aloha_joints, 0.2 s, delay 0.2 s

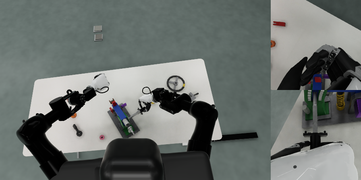R joints 85 -22 -24 72 -54 17 1, 391 -82 103, -49 40 -78, 84 45 -30, 20, tips -36 124 220, -31 162 204, -40 120 159, -60 125 150, -80 130 142. L joints -103 35 28 -85 115 -5 -2, 518 161 228, 27 11 -96, 52 -85 5, 43, tips 36 115 225, 30 174 207, 41 123 159, 61 128 151, 82 135 145. Camera 22 -29 1224, 41 -1 -91, -6 -100 -2
[-1.802, 0.618, 0.494, -1.477, 2.004, -0.079, -0.039, 0.46, 0.036, 0.115, 0.225, 0.030, 0.174, 0.207, 0.041, 0.123, 0.159, 0.061, 0.128, 0.151, 0.082, 0.135, 0.145, 1.477, -0.381, -0.410, 1.263, -0.944, 0.303, 0.025, 0.21, -0.036, 0.124, 0.220, -0.031, 0.162, 0.204, -0.040, 0.120, 0.159, -0.060, 0.125, 0.150, -0.080, 0.130, 0.142]

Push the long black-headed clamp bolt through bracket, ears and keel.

[-1.802, 0.618, 0.494, -1.477, 2.004, -0.079, -0.039, 0.50, 0.036, 0.115, 0.225, 0.030, 0.173, 0.207, 0.041, 0.123, 0.159, 0.061, 0.128, 0.151, 0.082, 0.135, 0.145, 1.481, -0.376, -0.405, 1.284, -0.933, 0.295, 0.000, 0.00, -0.036, 0.124, 0.220, -0.031, 0.162, 0.204, -0.040, 0.120, 0.159, -0.060, 0.125, 0.150, -0.080, 0.130, 0.142]
